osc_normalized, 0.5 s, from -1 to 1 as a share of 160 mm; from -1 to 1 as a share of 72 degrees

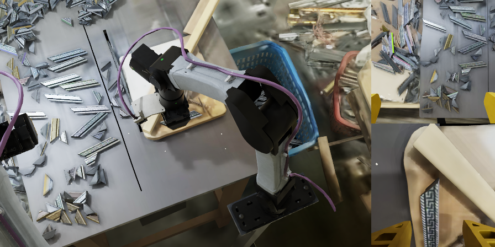R 298 -91 60, 1 1 -100, 100 -5 1, 43. L 272 267 318, 49 -2 -87, -3 -100 1, 93. Camera -148 68 1123, 35 -16 -92, -40 -91 0

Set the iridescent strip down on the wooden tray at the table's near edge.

[0.001, -0.004, 0.003, 0.000, 0.000, 0.000, 0.06, 0.000, 0.000, 0.000, 0.000, 0.000, 0.000, -1.00]
